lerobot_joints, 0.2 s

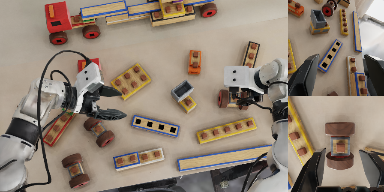R joints -77 -64 72 52 24 -3 80, 335 -259 71, 4 25 -97, 98 -18 -1, 46. L joints -92 61 -85 22 -81 25 -67, 311 49 157, -6 -88 -47, -92 -13 37, 60. Camera 70 17 929, 31 -3 -95, -10 -100 0
{"right_j1.pos": -76.7, "right_j2.pos": -63.6, "right_j3.pos": 71.6, "right_j4.pos": 51.8, "right_j5.pos": 23.9, "right_j6.pos": -3.2, "right_j7.pos": 80.4, "right_grip.pos": 57, "left_j1.pos": -92.0, "left_j2.pos": 60.6, "left_j3.pos": -84.8, "left_j4.pos": 22.3, "left_j5.pos": -80.5, "left_j6.pos": 24.9, "left_j7.pos": -67.0, "left_grip.pos": 74}

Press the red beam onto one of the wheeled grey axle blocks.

{"right_j1.pos": -76.8, "right_j2.pos": -64.1, "right_j3.pos": 71.5, "right_j4.pos": 51.1, "right_j5.pos": 24.2, "right_j6.pos": -2.6, "right_j7.pos": 80.8, "right_grip.pos": 59, "left_j1.pos": -92.0, "left_j2.pos": 60.6, "left_j3.pos": -84.8, "left_j4.pos": 22.3, "left_j5.pos": -80.5, "left_j6.pos": 24.9, "left_j7.pos": -67.0, "left_grip.pos": 73}
